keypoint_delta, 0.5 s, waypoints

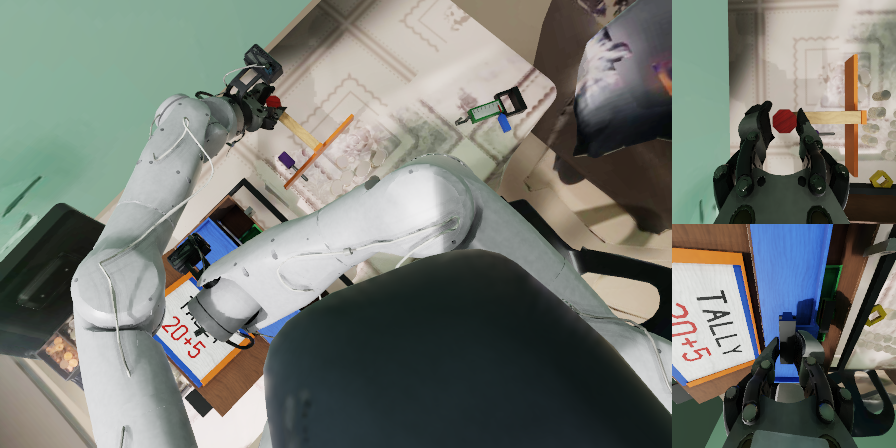R -186 906 27, -17 98 12, 70 3 72, 20. L -127 917 397, 45 74 50, 74 0 -67, 30. Camera 1054, 0 99 16, 100 0 0

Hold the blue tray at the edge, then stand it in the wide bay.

R500490500511500517484499489 L500500500477500520522500480
